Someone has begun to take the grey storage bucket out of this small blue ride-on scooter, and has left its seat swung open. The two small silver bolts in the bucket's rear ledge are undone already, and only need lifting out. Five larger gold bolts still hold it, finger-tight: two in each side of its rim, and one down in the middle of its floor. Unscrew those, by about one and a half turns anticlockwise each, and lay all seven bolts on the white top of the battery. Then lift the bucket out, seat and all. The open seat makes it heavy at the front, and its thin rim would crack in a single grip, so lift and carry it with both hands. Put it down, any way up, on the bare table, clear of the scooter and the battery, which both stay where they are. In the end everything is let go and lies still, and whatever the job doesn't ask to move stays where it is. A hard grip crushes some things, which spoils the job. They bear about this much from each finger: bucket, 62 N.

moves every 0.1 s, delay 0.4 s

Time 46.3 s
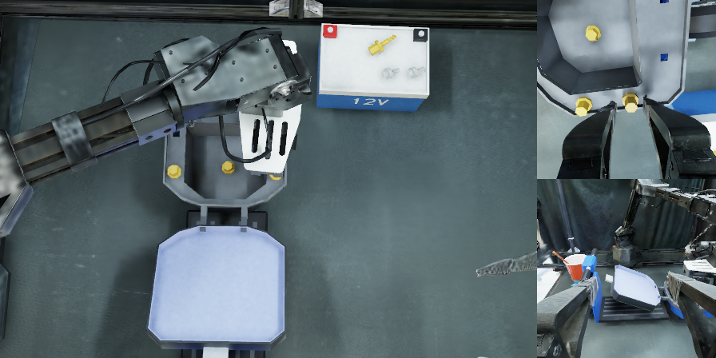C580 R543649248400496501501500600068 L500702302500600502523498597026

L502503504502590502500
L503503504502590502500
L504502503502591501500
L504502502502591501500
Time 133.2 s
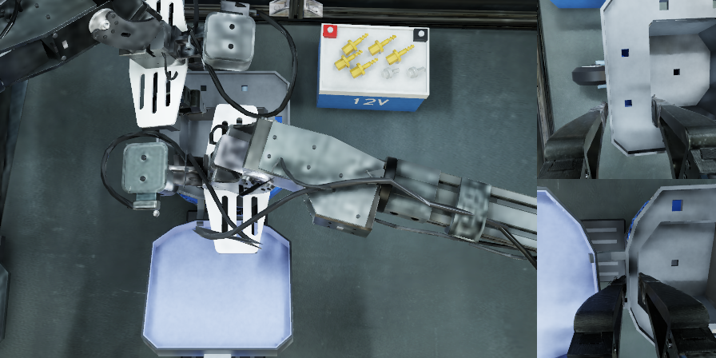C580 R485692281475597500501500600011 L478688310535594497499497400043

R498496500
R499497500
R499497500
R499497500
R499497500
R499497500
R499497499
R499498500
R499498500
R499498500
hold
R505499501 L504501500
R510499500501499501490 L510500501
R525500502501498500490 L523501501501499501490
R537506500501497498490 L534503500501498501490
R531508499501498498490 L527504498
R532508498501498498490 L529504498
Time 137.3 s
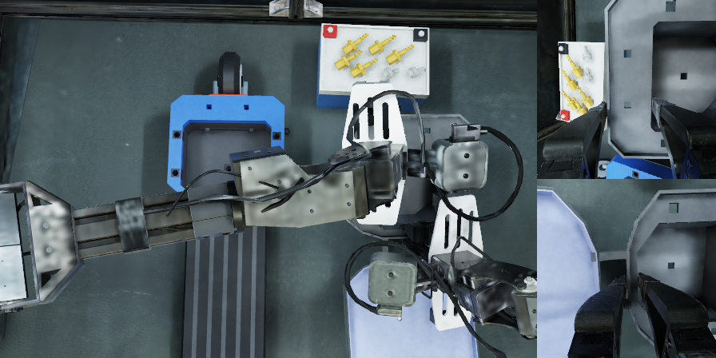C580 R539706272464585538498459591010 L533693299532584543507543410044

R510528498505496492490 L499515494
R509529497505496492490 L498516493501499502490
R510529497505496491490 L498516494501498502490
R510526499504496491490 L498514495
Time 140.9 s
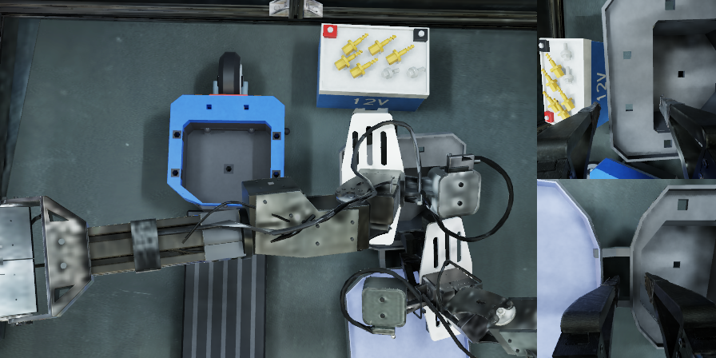C580 R541717270468585543491453588024 L533701296530583547507547412060

R500489496 L500488494
R500480491 L500478494
R498473486 L501471496
R496466479 L501465512
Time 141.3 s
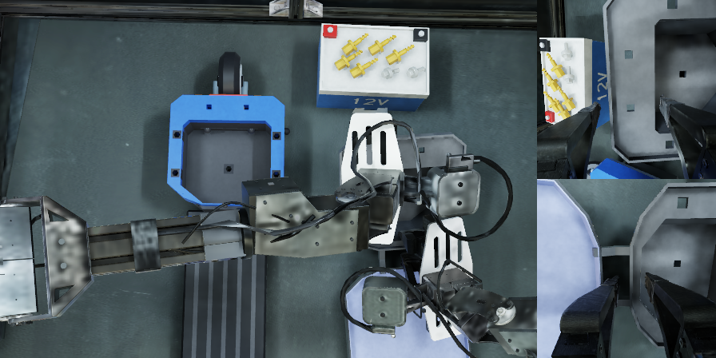C580 R541717270469585542492453588025 L533701296530583548508548412060

R495462475500499503500 L499464527
R495467478500499503500 L498471530
R495474483500499503500 L496478530
R495483490 L498487518
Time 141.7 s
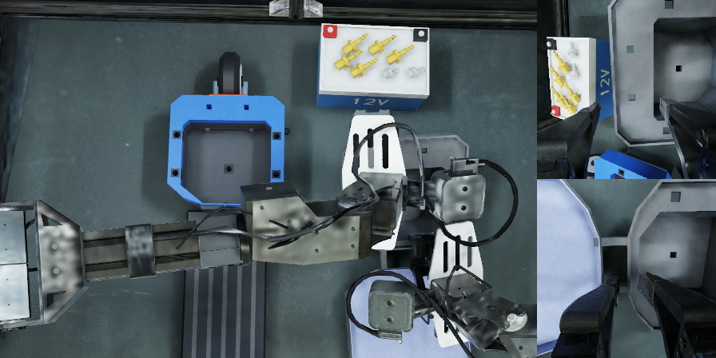C580 R544713268471585543492453588025 L533696294529583547507548412060

R494489494 L500493508
R493492496 L501497503
R493493497 L501498503
R493493497 L501498503
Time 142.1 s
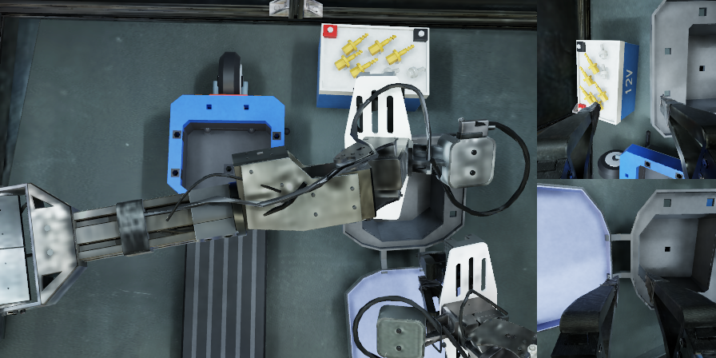C580 R544704262471585544492453588025 L532687302530583547507548412060

R494493497 L501498503
R495495497 L500500504
R497497499 L500501504
R498498499 L500502503
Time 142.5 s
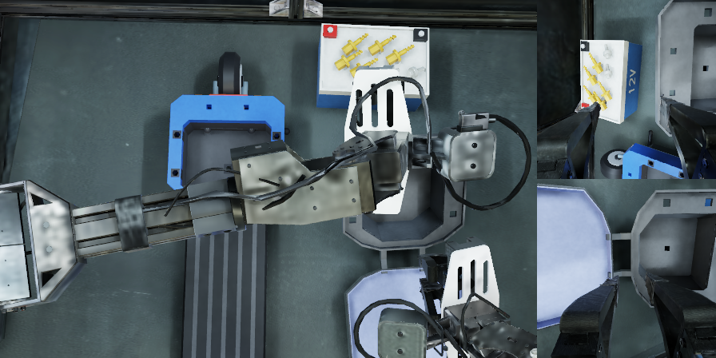C580 R544704261471585544493453588025 L532686302530583547507547412060

L500503502
L500504500
L500503500
L500504500
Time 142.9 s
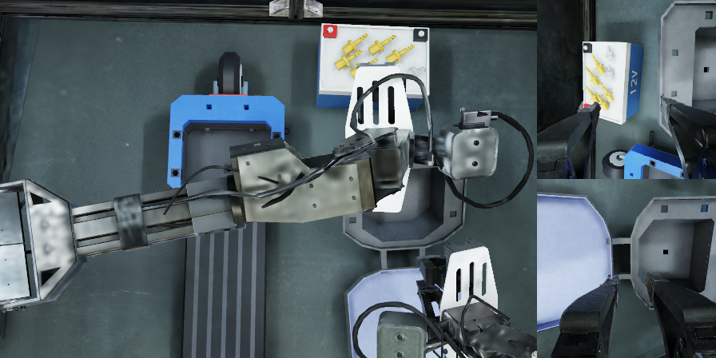C580 R543702261469585543493453588025 L533685303531583547508547412060

L500504500
hold
hold
hold
hold
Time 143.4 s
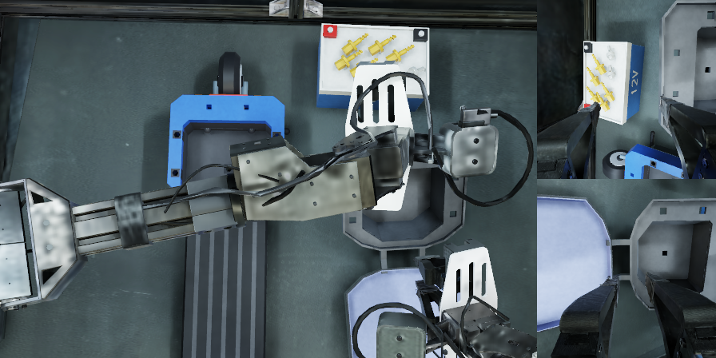C580 R543702261468584543493452588025 L533685303530583547508547412060

hold
hold
hold
hold
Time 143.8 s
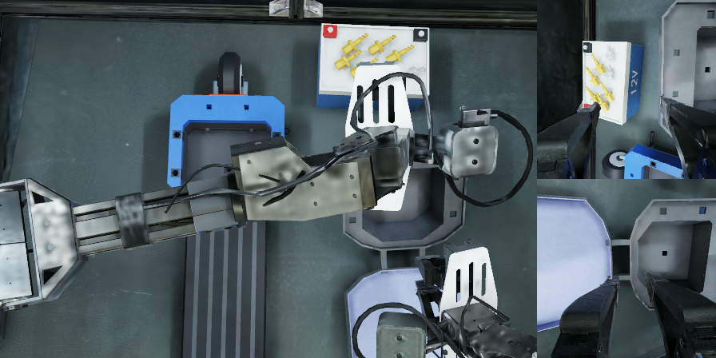C580 R543702261468584543493452588025 L533686303530583547508547412060

hold
hold
hold
hold
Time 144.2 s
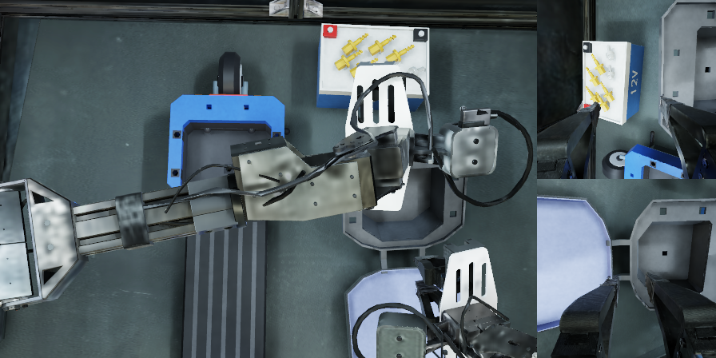C580 R542702260468584543493452588025 L533686303530583547508547412060

hold
hold
hold
hold
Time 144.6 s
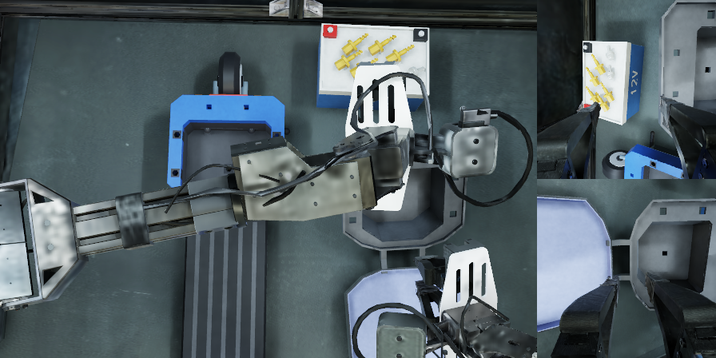C580 R542702260468584543493452588025 L533686303530583547508547412060

done
